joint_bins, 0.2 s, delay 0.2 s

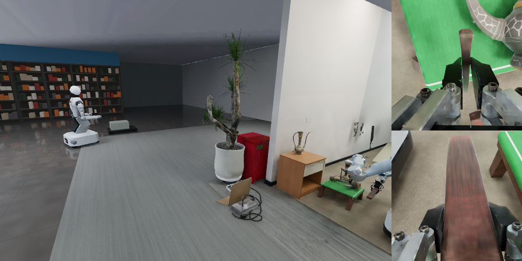R joints -76 34 8 86 18 27 -65, 225 -196 176, -4 86 -51, 100 5 0, 40. L joints 12 -64 43 -104 -138 26 -82, 386 -35 264, 11 -18 -98, -14 -98 17, 10. Camera -285 2298 1271, 83 -50 -24, -51 -86 0

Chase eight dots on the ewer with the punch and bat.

139 149 118 106 111 134 133 0 124 118 130 161 105 137 122 0
